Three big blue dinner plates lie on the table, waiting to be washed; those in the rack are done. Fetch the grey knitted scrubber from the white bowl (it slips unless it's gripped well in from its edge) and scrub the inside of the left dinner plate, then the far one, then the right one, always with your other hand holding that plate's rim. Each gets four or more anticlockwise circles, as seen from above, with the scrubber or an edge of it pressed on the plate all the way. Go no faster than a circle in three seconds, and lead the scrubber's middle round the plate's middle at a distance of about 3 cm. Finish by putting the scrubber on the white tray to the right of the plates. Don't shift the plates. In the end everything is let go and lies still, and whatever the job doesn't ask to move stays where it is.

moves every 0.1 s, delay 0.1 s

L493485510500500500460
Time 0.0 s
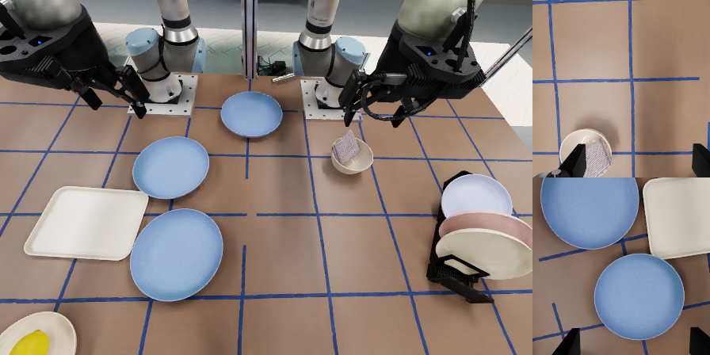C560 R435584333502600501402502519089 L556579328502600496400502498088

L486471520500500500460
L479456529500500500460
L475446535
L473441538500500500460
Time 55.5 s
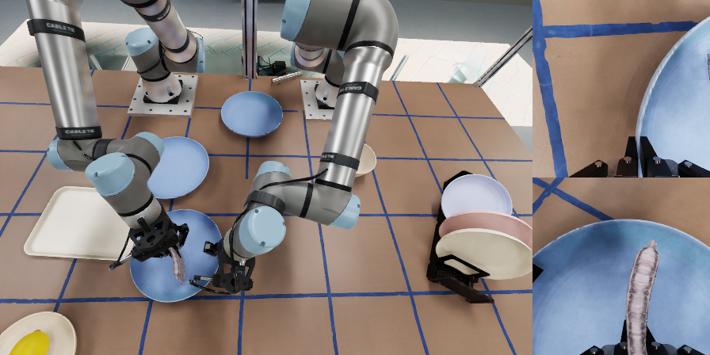C560 R451665279521592467415500447006 L479669282465593502407464507005

R517500513
R515501517
R513500519
R508500521
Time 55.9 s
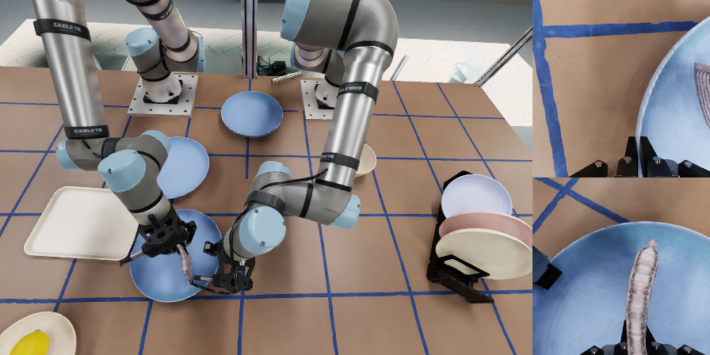C560 R455665282521592466415500447006 L479669282465593502407464507005

R504500523
R500500524
R497500524
R492500522
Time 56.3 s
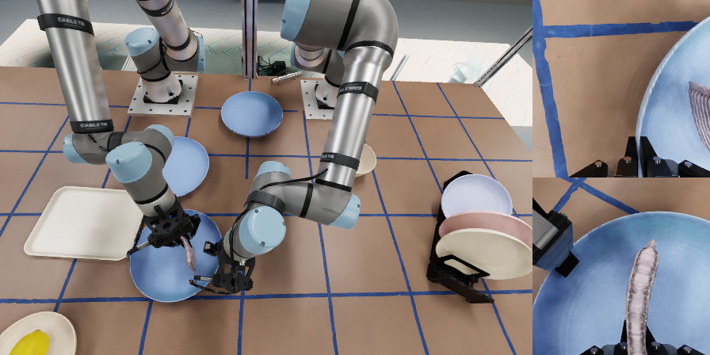C560 R456665287521592466415500447006 L479669282465593502407464507005

R487500519
R483500517
R482500515
R480500510
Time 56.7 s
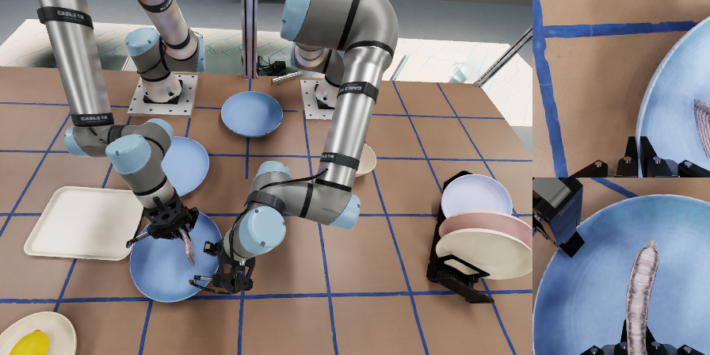C560 R454665292521592466415500447006 L479669282465593502407464507005

R478499505
R476499501
R476499499
R478499494
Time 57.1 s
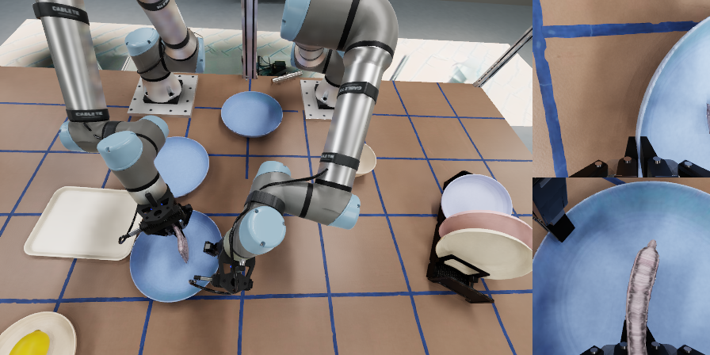C560 R449665293521592467415500447006 L479669282465593502407464507005

R480499490
R481499486
R483499483
R488500481
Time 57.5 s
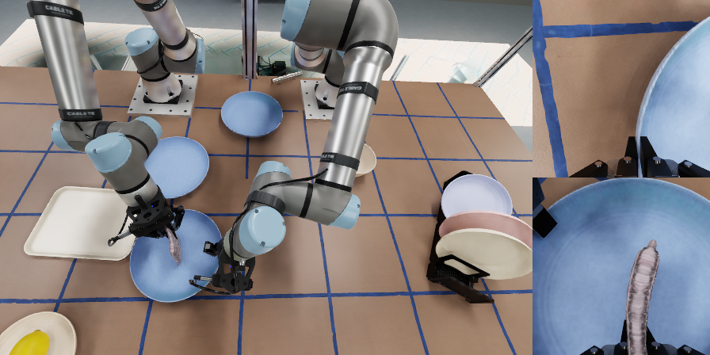C560 R444665291521592467415500447006 L479669282465593502407464507005

R493500479
R496500477
R499500477
R504500478
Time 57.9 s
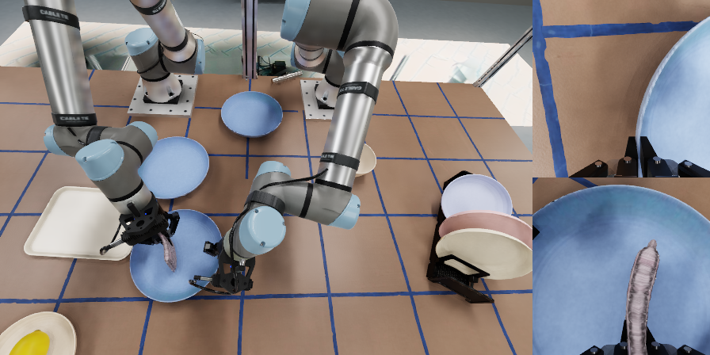C560 R442665287521592467415500447006 L479669282465593502407464507005

R509500480
R513500481
R515500483
R518500488
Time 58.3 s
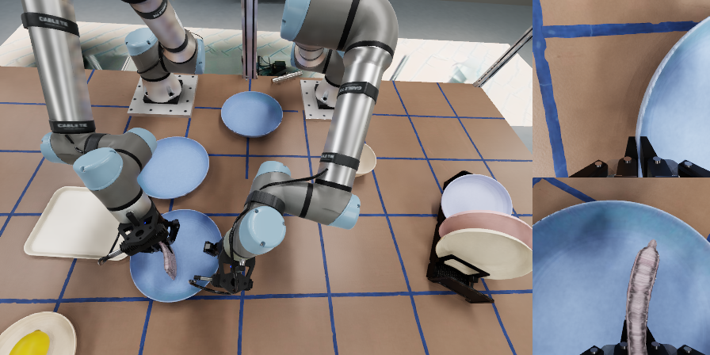C560 R444665282521592466415500447006 L479669282465593502407464507005

R520500492
R522500496
R522500498
R521500503
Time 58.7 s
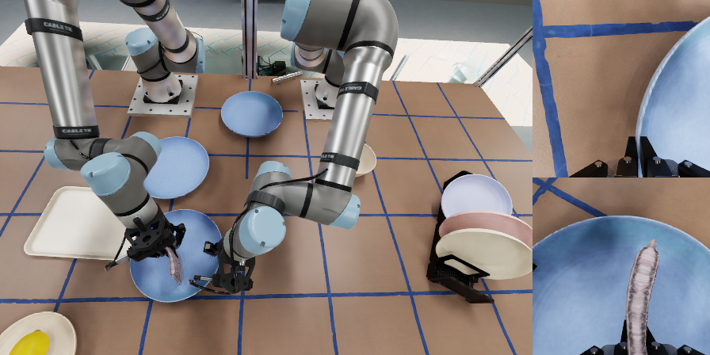C560 R449665279521592466415500447006 L479669282465593502407464507005

R520500508
R520500512
R518501514
R514500518
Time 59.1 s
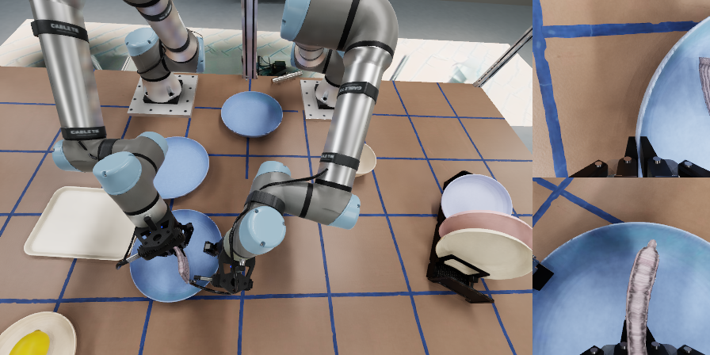C560 R453665280521592466415500447006 L479669282465593502407464507005

R510500521
R507500523
R504500523
R499500523
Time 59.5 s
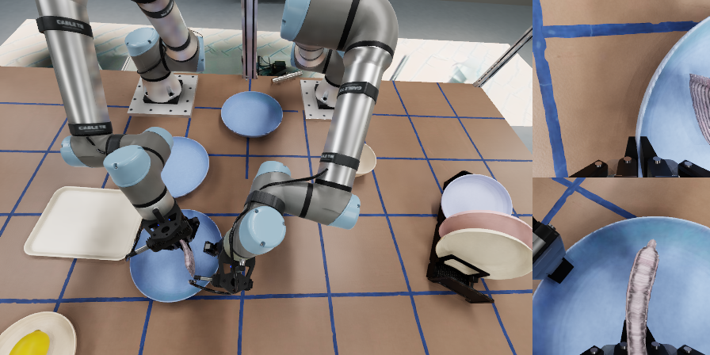C560 R456665285521592466415500447006 L479669282465593502407464507005

R494500522
R489500522
R487500520
R483500515
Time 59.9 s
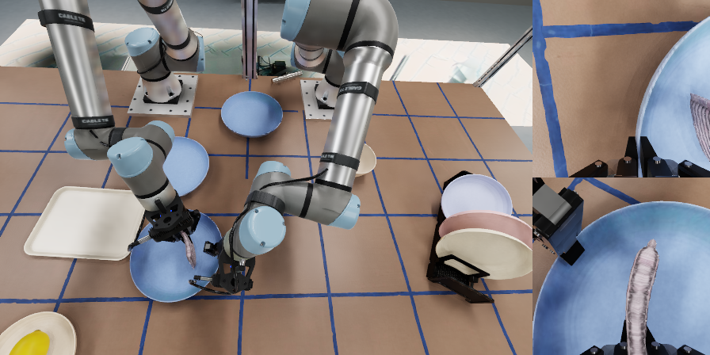C560 R455665290521592466415500447006 L479669282465593502407464507005

R480500511
R478499508
R477499506
R477499500
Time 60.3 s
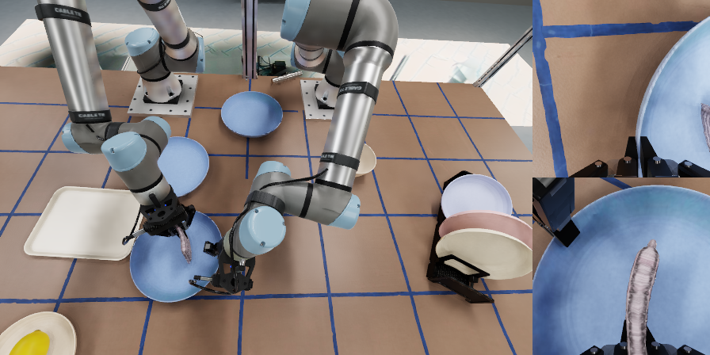C560 R451665293521592467415500447006 L479669282465593502407464507005

R478499495
R478499491
R479499489
R483499485
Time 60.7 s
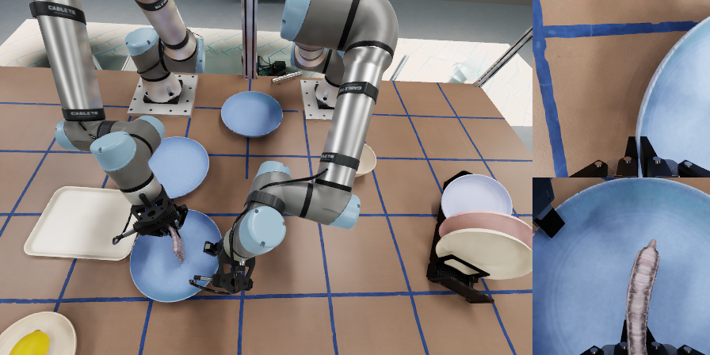C560 R446665293521592467415500447006 L479669282465593502407464507005

R487500482
R490500479
R492500478
R497500478
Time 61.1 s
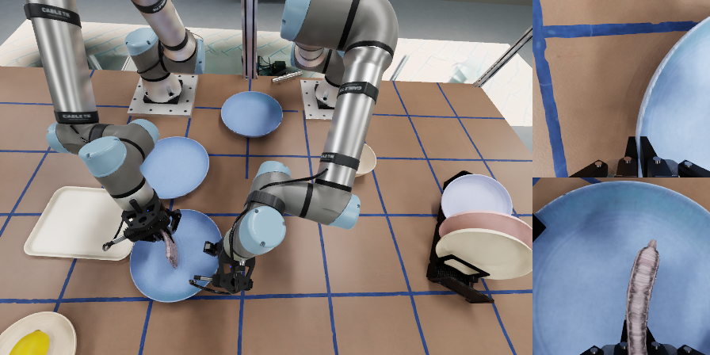C560 R443665289521592467415500447006 L479669282465593502407464507005

R502500478
R506500478
R509500479
R513500483
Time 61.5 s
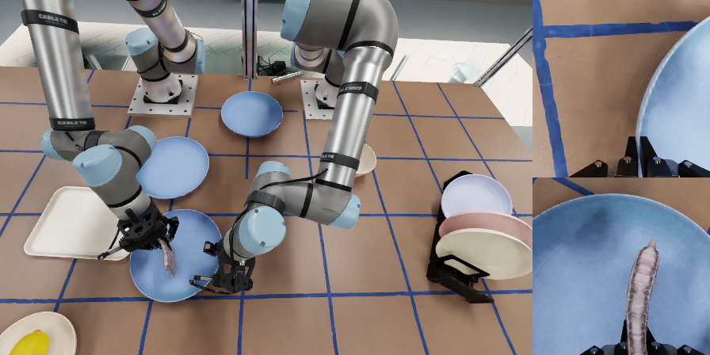C560 R443665283521592467415500447006 L479669282465593502407464507005

R517500486
R520500489
R521500492
R522500497
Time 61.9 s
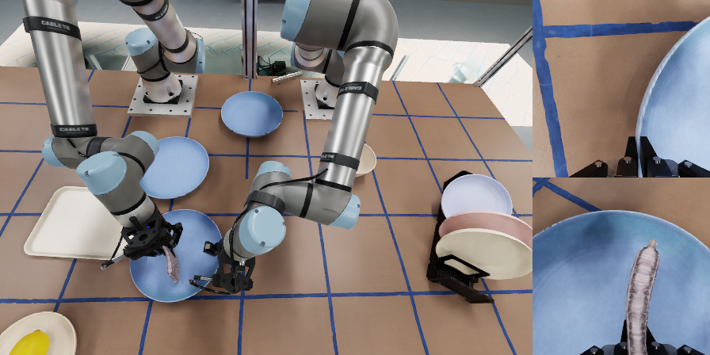C560 R446665280521592466415500447006 L479669282465593502407464507005

R522500502
R522500506
R521500508
R518500512
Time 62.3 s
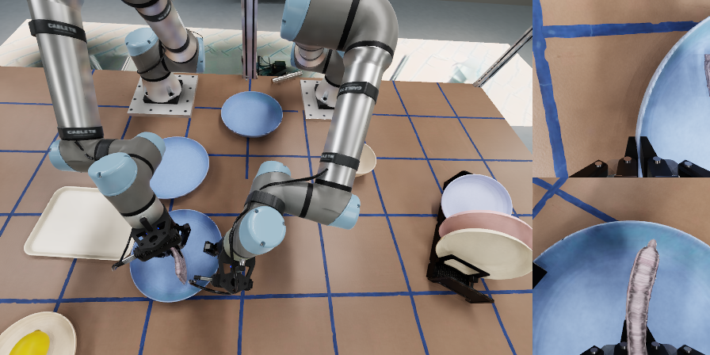C560 R452665280521592467415500447006 L479669282465593502407464507005

R515501516
R513500520
R510500521
R505500522
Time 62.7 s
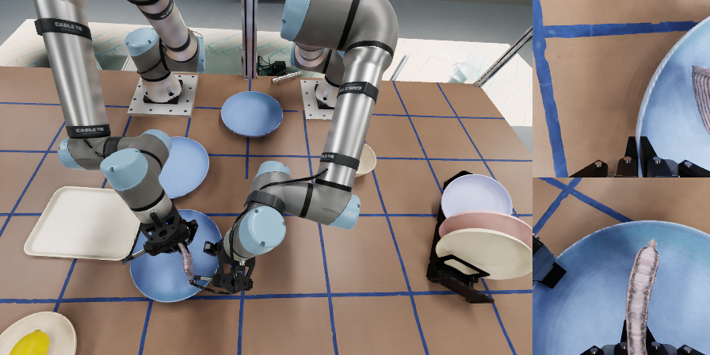C560 R455665283521592466415500447006 L479669282465593502407464507005

R500500523
R496500524
R494500523
R489500520
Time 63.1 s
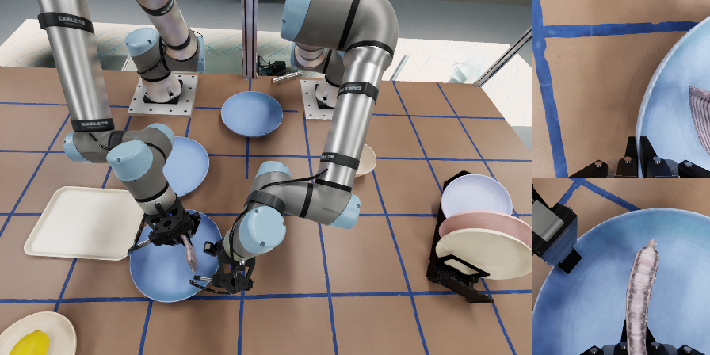C560 R456665288521592466415500447006 L479669282465593502407464507005

R484500517
R481500514
R480500512
R478499507
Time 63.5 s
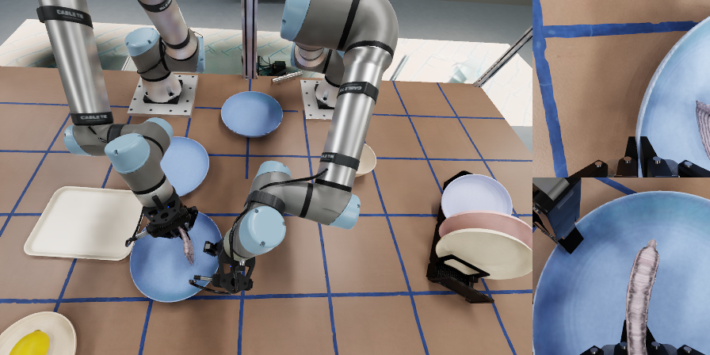C560 R453665292521592467415500447006 L479669282465593502407464507005

R477499502
R476499498
R477499496
R479499491
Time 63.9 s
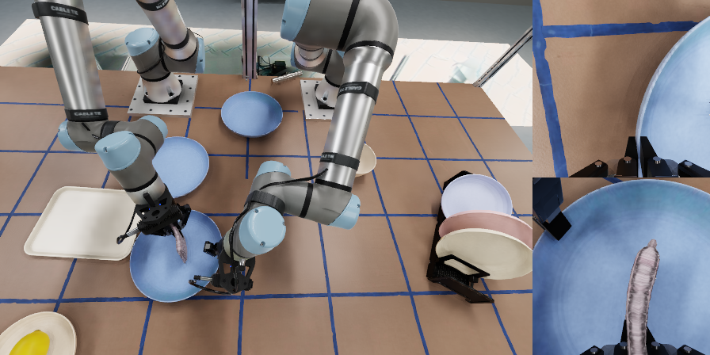C560 R448665293521592467415500447006 L479669282465593502407464507005

R482499487
R484499483
R485500481
R491500479
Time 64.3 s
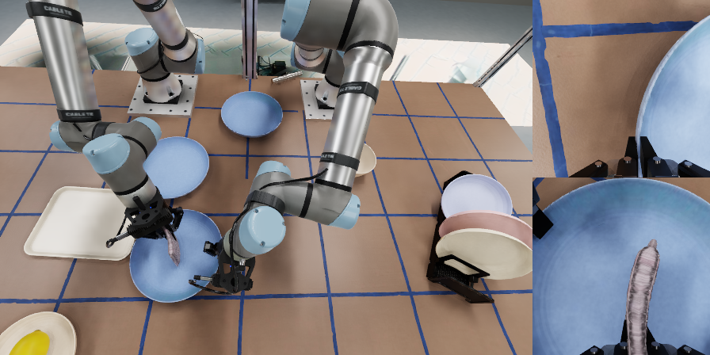C560 R444665291521592467415500447006 L479669282465593502407464507005

R496500478
R500500477
R502500477
R507500479
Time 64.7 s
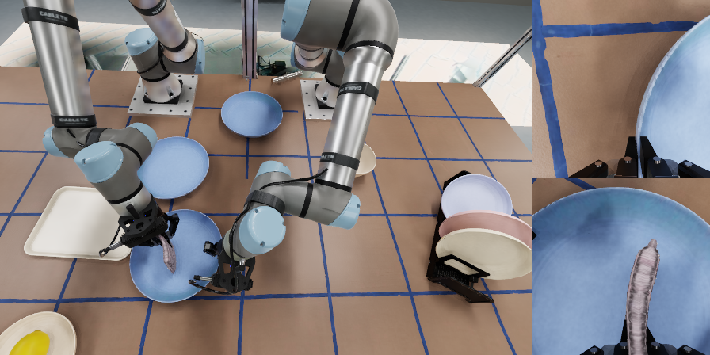C560 R442665285521592467415500447006 L479669282465593502407464507005

R512500482
R516500484
R517500486
R520500491
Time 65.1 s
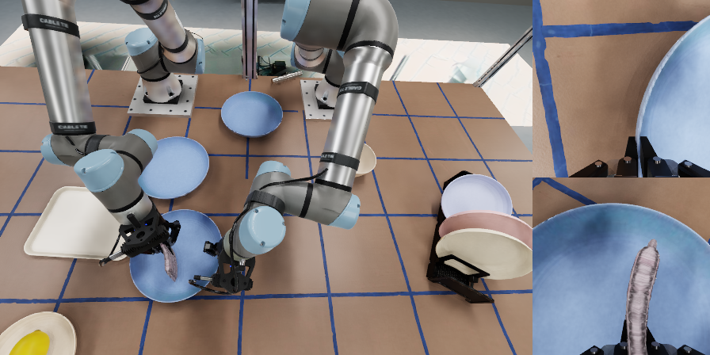C560 R445665281521592466415500447006 L479669282465593503407464507005

R521500495
R523500499
R522500501
R521500506
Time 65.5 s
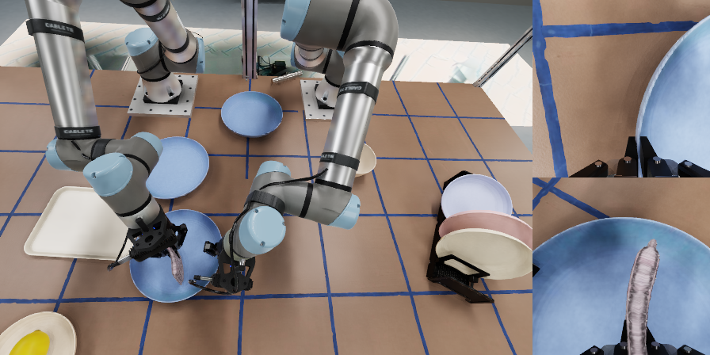C560 R450665279521592466415500447006 L479669282465593503407464507005

R519500511
R518500515
R516500517
R511500520
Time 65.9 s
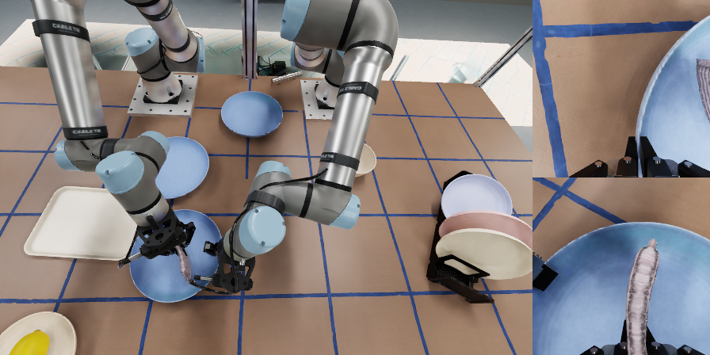C560 R454665281521592466415500447006 L479669282465593503407464507005

R507500522
R503500523
R500500523
R495500522
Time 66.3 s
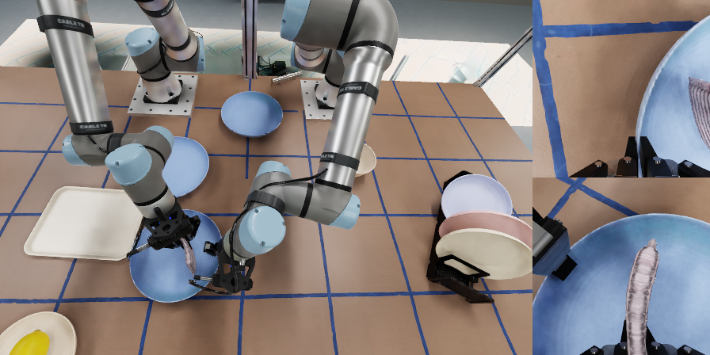C560 R456665286521592466415500447006 L479669282465593503407464507005

R490500521
R486500520
R484500518
R482500513
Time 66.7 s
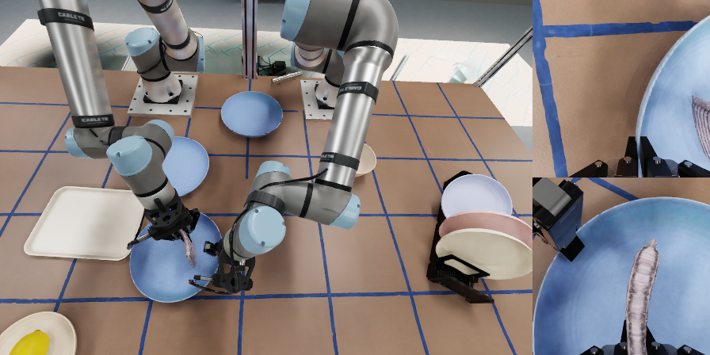C560 R455665291521592466415500447006 L479669282465593503407464507005

R481500508
R480499504
R481499502
R481499501
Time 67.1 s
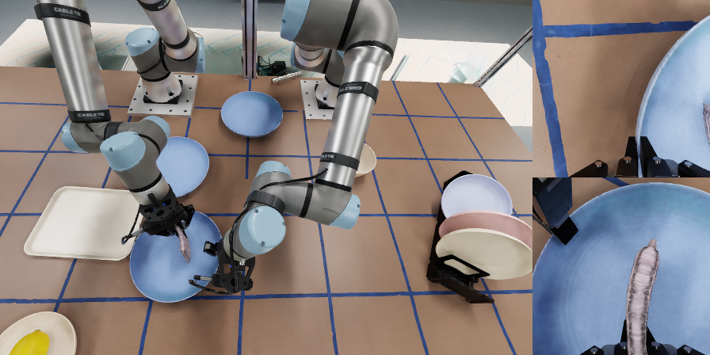C560 R451665293521592467415500447006 L479669282465593503407464507005

R485499501
R486484500
R486469500
R489470500
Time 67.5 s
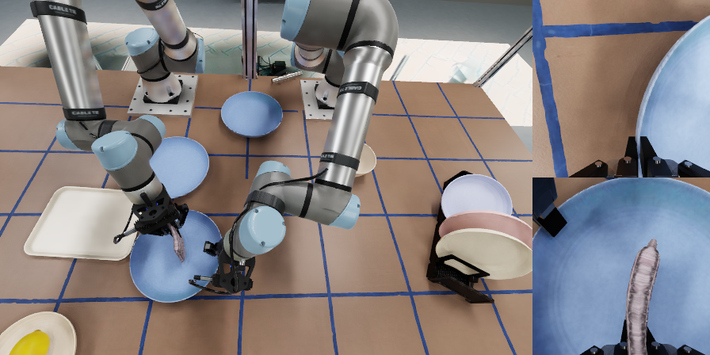C560 R447664294521592467415500447006 L479669282465593503407464507005

R492475499
R495484498
R497491498
R500500500
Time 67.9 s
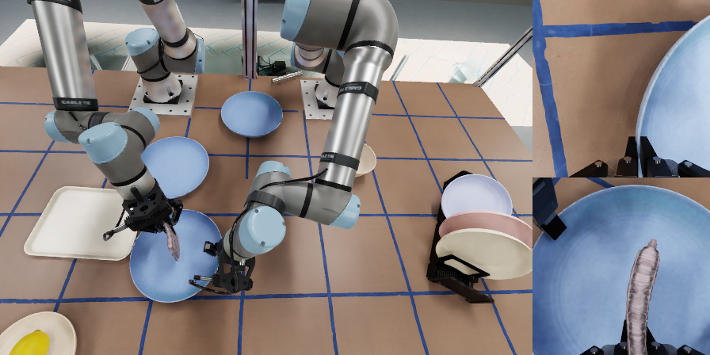C560 R445659294520592467415500447006 L479669282465593503407464507005

R500500500
hold
hold
hold
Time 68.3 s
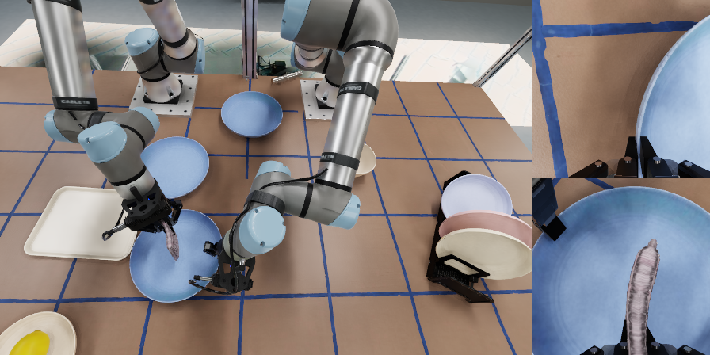C560 R444659294520592467415500447006 L479669282465593503407464507005

hold
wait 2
R500498500 L501500500500500500526
R500497500 L501499500500500500526
R500494500 L501499500500500500526
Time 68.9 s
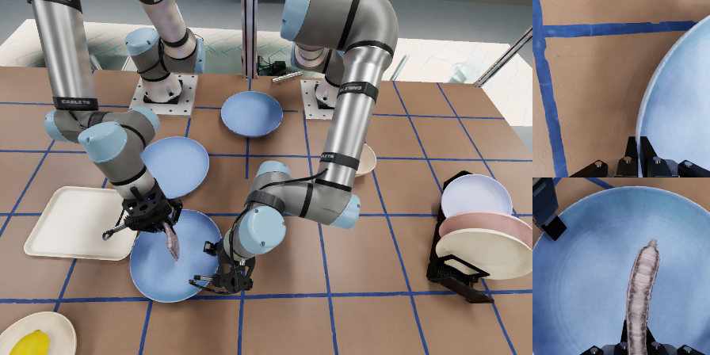C560 R445659294521592467415500447006 L479669282465593503407464507005

R500491500 L501498500500500500526
R498479504 L504486501500500500515
R497469508 L507474503
R495455517 L507455515
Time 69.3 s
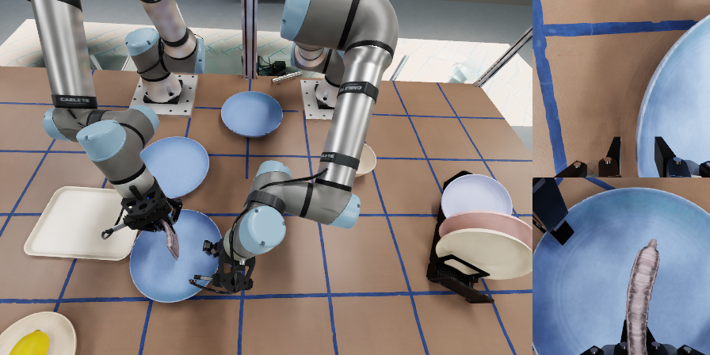C560 R445657294521592467415500447006 L479668283465594503407465507031

R493445526 L507440526
R494455523 L505449524
R495468517 L503462519
R497481510 L501477511
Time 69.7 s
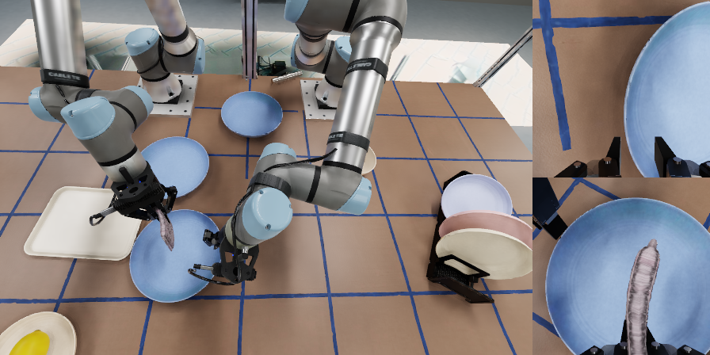C560 R443646299521592467415500447006 L480657287465594503407465507031

R498490505 L500488506
R499495503 L500495502
R499497501
L500503498
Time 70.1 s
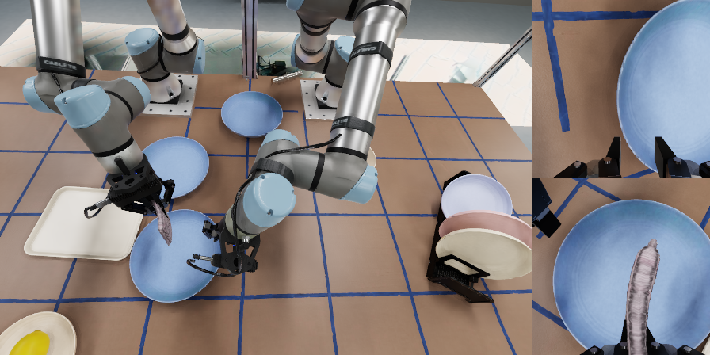C560 R443643301521592467415500447006 L481651290465594503407465507031

L500504498
L500504498
L500504498
L500503498
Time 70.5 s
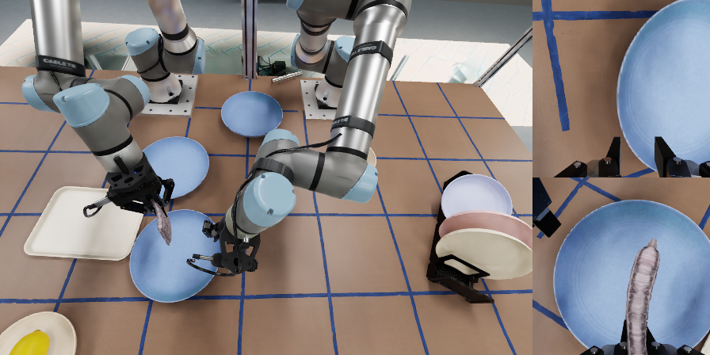C560 R443642301521592467415500447006 L481652290465594503407465507031

L500502498
hold
hold
hold
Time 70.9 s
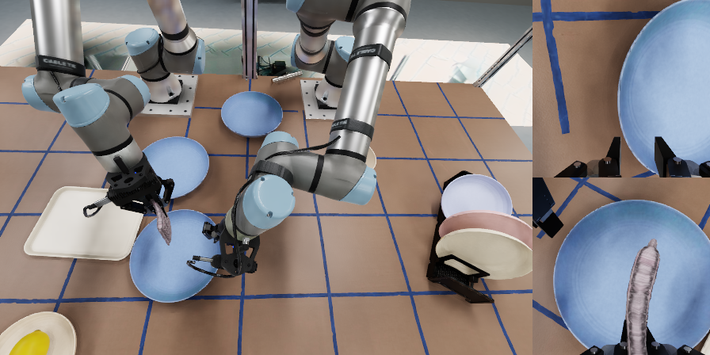C560 R443642301521592467415500447006 L480653289465594503407465507031

hold
R498501503501499500494
R492504512501496501494
R484507526502492501494
R476512543502487502494
R470515559503482502494
R467519573502478502494
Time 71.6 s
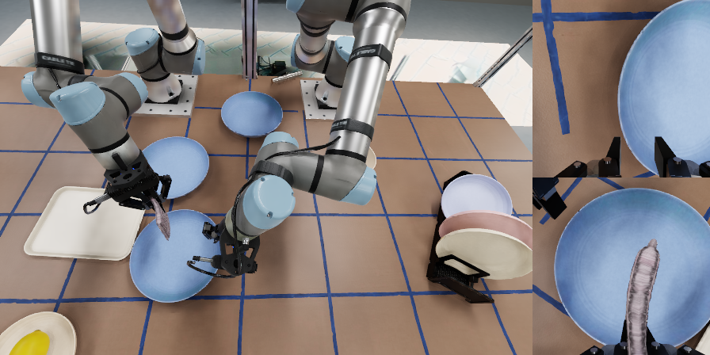C560 R439644306522593469418500442006 L480653289465594503407465507031

R468522583502475501494
R471524589501473500494
R477526590500473498494
R483525587499474498494
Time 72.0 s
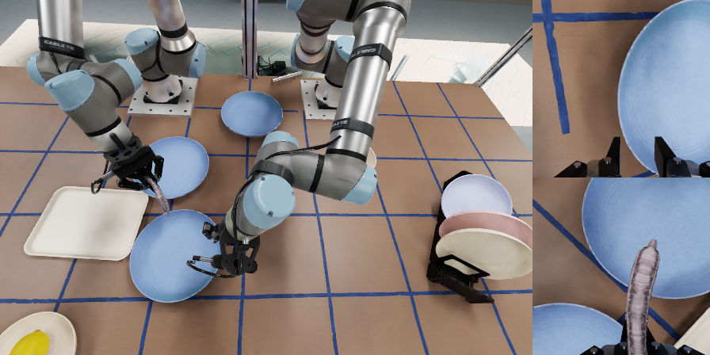C560 R431649324526593475431500427006 L480652289465594502407465507031

R489523579498477497494
R494520567498480497494
R498515550498485497494
R500510533499490498494
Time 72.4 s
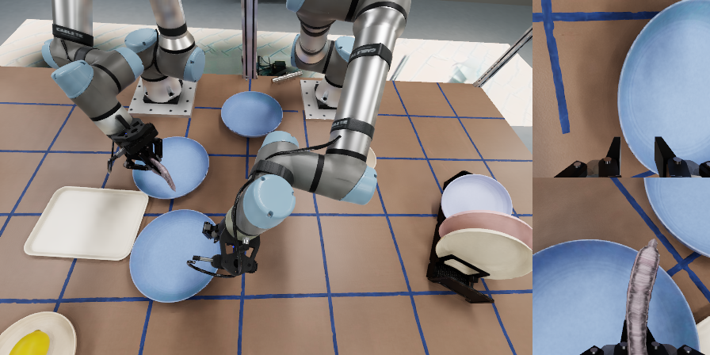C560 R427655343532593480447500415006 L481652289465594503407465507031

R500506519499495499494
R501503511
R500501506
R501500503
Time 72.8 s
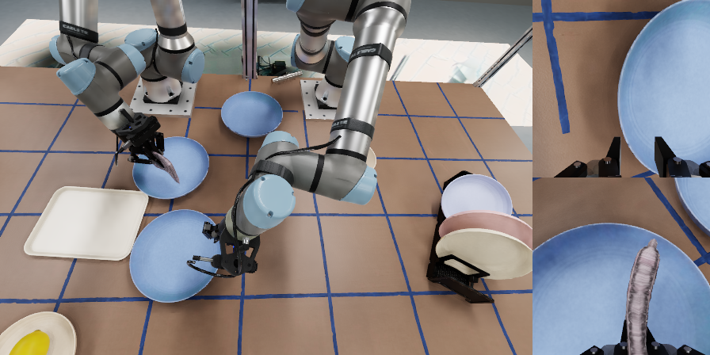C560 R427657349534592482453500412006 L481652289465594503407465507031

hold
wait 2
L497501505500499500500
L488502519500497500500
L477505542500494499500
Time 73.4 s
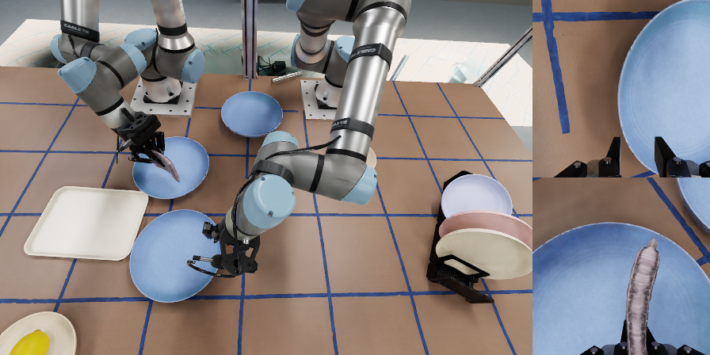C560 R427657350534592481453500412006 L480652290465594503407465507031

L464507568500491499500
L457510595500488498500
L454512618500486498500
L465510597500489499500
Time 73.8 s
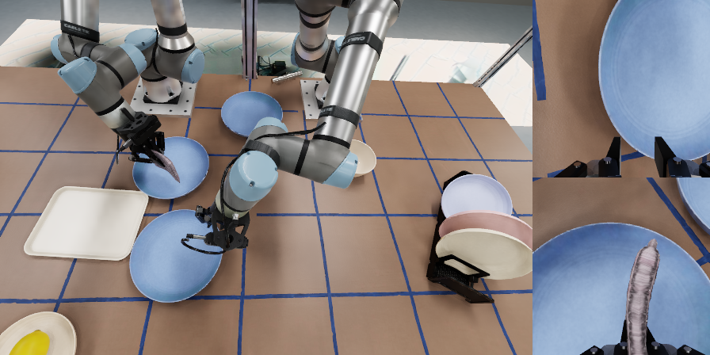C560 R427657350534592481453500412006 L473654303466594500406466500031

L468511609500487500500
L475511616500486500500
L480511626500485501500
L487508601499488501500
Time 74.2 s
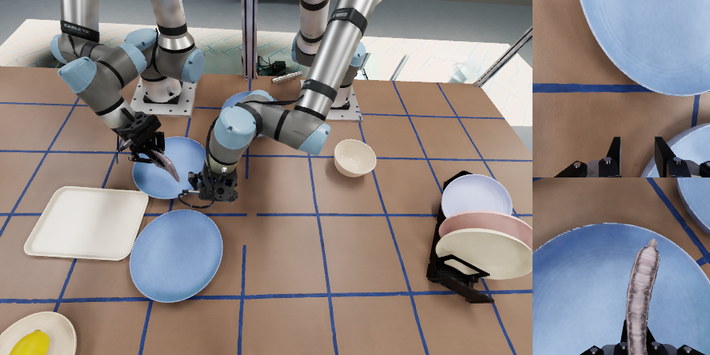C560 R427657350534592481453500412006 L464658334466594496407466488031

L493507597499489502500
L497506584499491502500
L499505569500493502500
L500503548500495501500
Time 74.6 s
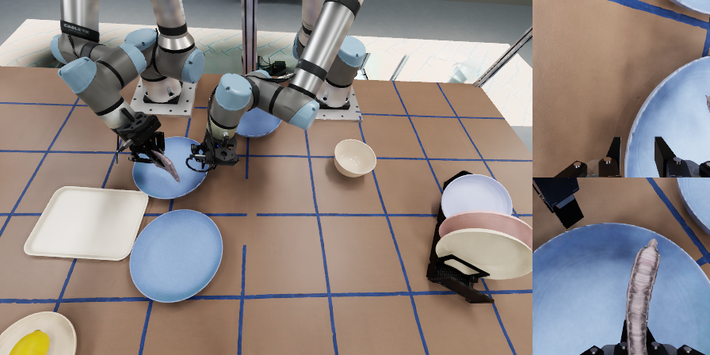C560 R427657350534592481453500412006 L462659354466594493408465481031

L501502530500497501500
L500500516
L500500508
L500499504
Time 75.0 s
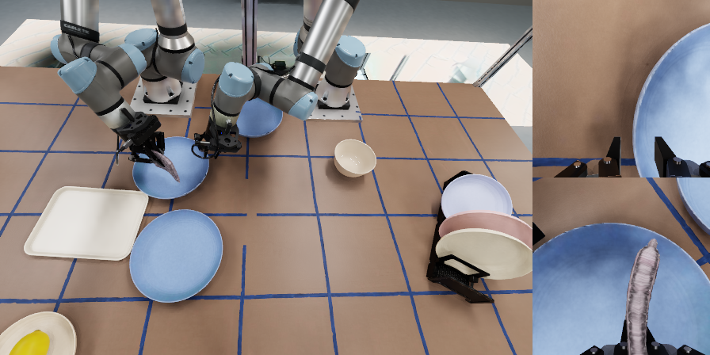C560 R427657350534592481453500412006 L462660363465593492409464478031

hold
hold
hold
hold
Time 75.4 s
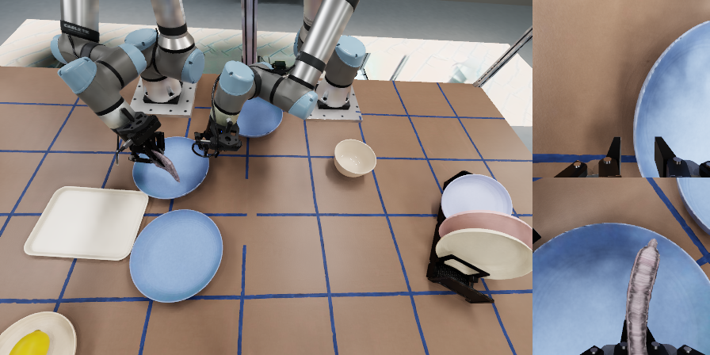C560 R427657350534592481453500412006 L462660364465593492409464478031

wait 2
R500504500 L499504499
R500507500 L497508499
R500509500 L496511500
R500508500 L497511500
R500508501 L496510499
R500508501 L496510499
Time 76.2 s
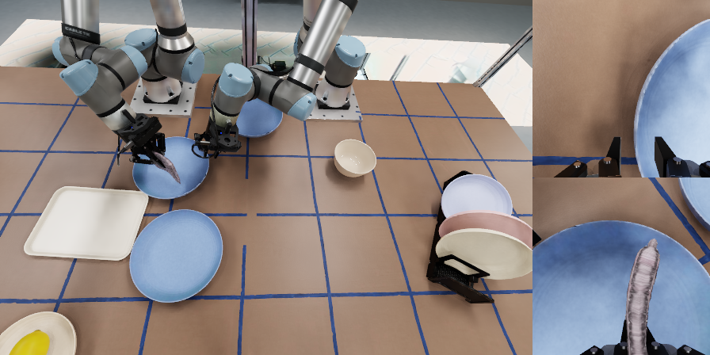C560 R427659350534592481453500412006 L461662364465593492409464478031

R500508501 L496510499
R500508500 L496509499
R500508500 L497509499
R500507500 L497508498
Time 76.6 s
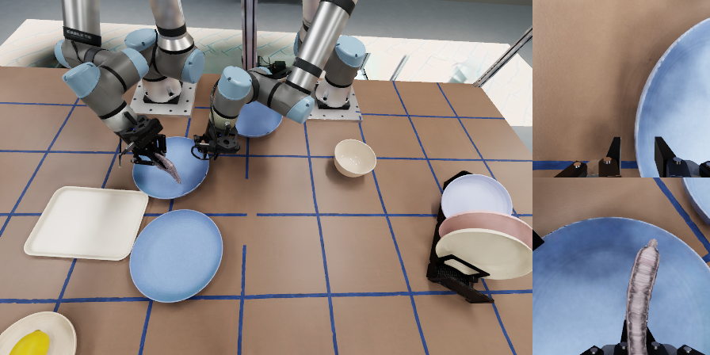C560 R427660350534592481453500412006 L460664364465593492409464478031

R500506500 L497508498
R500505500 L497507498
R500505500 L497507499
R500504500 L497506499
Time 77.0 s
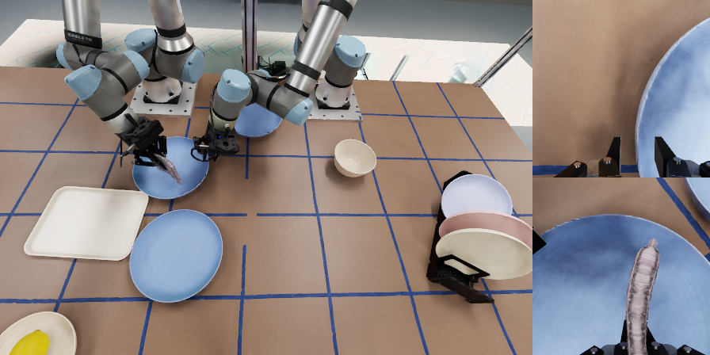C560 R427662350534592481453500412006 L460665364465593492409464478031

R500504500 L498505499
R500503500 L498505499
R500503500 L498505499
R500502500 L498504499
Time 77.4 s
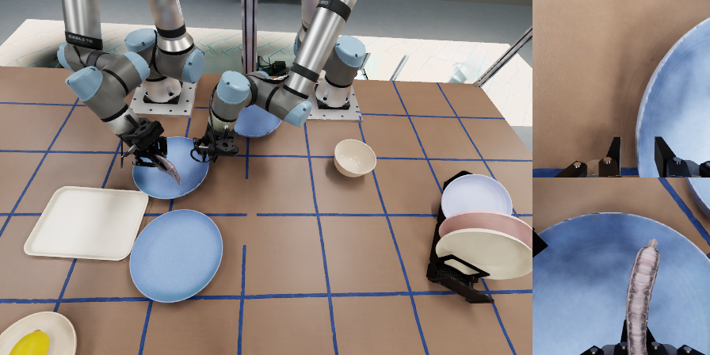C560 R427663350534592481453500412006 L459667364465593492409464478031

R500503500 L498504499500500500491
R500503500 L498504499500500500491
R500503500 L498504499500500500491
R500503500 L498504499
